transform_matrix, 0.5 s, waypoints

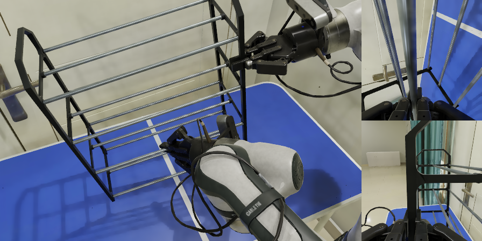R 395 -191 486, 28 94 -21, 96 -29 -1, 13. L 444 -38 246, 81 35 -46, -47 -6 -88, 9. Camera -6 185 888, 58 -35 -73, -51 -86 0
right matrix: 0.074 0.958 0.277 0.395 0.198 -0.286 0.937 -0.191 0.977 -0.014 -0.211 0.486; gripper: 0.013
left matrix: 0.338 -0.471 0.814 0.444 -0.934 -0.065 0.351 -0.038 -0.112 -0.880 -0.462 0.246; gripper: 0.009

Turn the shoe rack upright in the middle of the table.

right matrix: 0.000 0.992 0.127 0.425 -0.005 -0.127 0.992 -0.232 1.000 -0.001 0.005 0.408; gripper: 0.000
left matrix: 0.486 -0.387 0.784 0.461 -0.835 0.058 0.547 -0.038 -0.257 -0.920 -0.295 0.205; gripper: 0.000
